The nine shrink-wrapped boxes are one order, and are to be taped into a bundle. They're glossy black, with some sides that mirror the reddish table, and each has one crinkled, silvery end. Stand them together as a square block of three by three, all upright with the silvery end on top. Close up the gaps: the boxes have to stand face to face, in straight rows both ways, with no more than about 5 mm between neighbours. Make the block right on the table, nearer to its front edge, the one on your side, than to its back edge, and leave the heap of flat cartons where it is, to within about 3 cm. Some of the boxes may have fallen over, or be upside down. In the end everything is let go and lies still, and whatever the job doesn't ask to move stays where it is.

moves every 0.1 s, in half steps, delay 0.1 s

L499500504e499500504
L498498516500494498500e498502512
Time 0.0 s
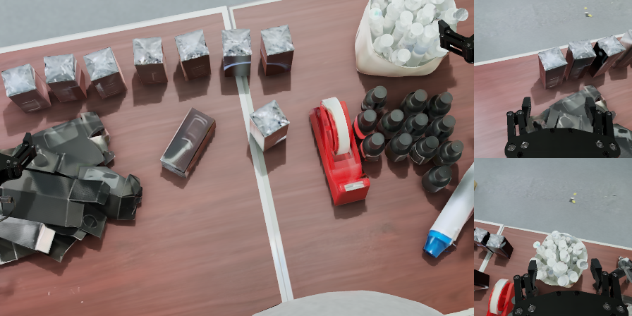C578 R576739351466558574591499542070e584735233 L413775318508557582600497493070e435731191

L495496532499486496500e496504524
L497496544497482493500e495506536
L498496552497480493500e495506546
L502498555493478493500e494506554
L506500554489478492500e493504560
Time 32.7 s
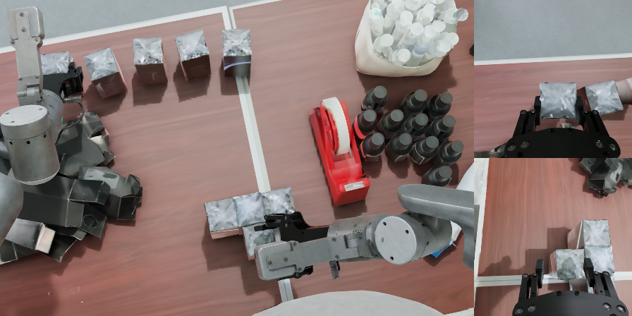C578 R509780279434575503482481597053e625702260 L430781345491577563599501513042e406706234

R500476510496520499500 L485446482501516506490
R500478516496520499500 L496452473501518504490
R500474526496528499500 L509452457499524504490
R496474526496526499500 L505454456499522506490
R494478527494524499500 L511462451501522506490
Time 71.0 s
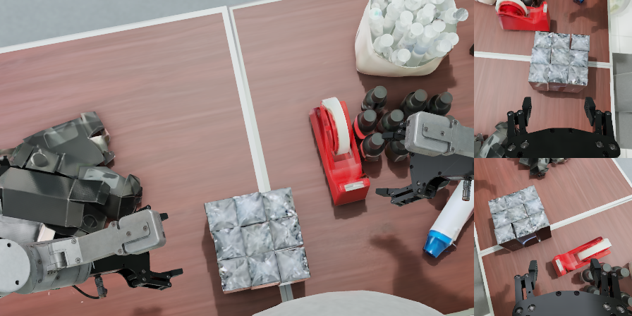C578 R549753304430571511515499599068e642667246 L477757276568570520528500404069e388676207

hold
hold
hold
hold
hold
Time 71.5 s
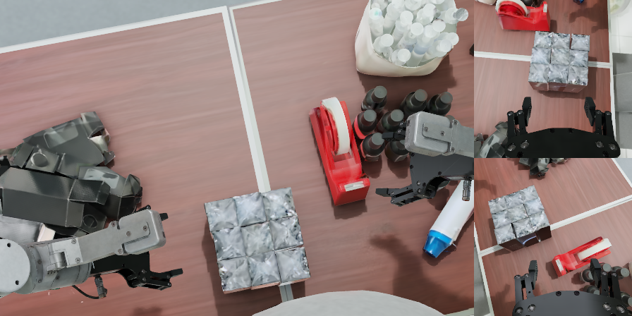C578 R549753304430571511515499599068e642667246 L477757276568571520528500404069e388676207

done
